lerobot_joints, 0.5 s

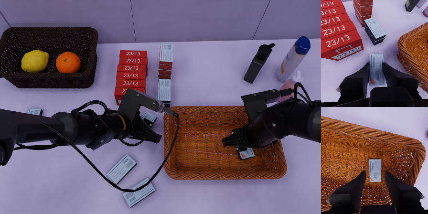R joints 15 96 -37 -8 25 8, 269 -246 52, 18 3 -98, 21 -98 1, 50. L joints -40 118 -51 10 -11 -21, 331 24 35, 45 -37 -81, -53 -85 9, 34. Camera 32 -19 685, 47 -1 -88, -1 -100 0
{"right_j1.pos": 14.8, "right_j2.pos": 96.0, "right_j3.pos": -37.3, "right_j4.pos": -8.4, "right_j5.pos": 24.7, "right_j6.pos": 7.9, "right_grip.pos": 50, "left_j1.pos": -39.6, "left_j2.pos": 118.1, "left_j3.pos": -50.6, "left_j4.pos": 9.9, "left_j5.pos": -10.6, "left_j6.pos": -21.1, "left_grip.pos": 34}

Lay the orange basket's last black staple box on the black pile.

{"right_j1.pos": 14.8, "right_j2.pos": 96.0, "right_j3.pos": -37.3, "right_j4.pos": -8.4, "right_j5.pos": 24.7, "right_j6.pos": 7.9, "right_grip.pos": 50, "left_j1.pos": -39.6, "left_j2.pos": 117.0, "left_j3.pos": -50.4, "left_j4.pos": 9.7, "left_j5.pos": -10.3, "left_j6.pos": -20.5, "left_grip.pos": 33}
